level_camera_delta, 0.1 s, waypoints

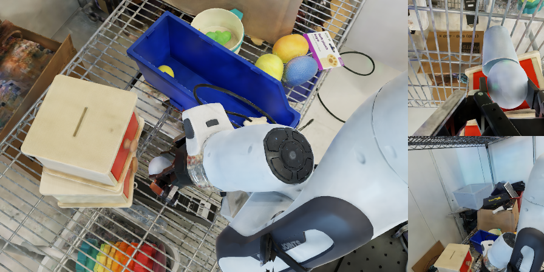R -80 728 244, -53 82 23, -40 0 -92, 46. Camera 823, 0 92 39, 100 0 0

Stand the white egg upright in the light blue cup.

R496511503502500503460
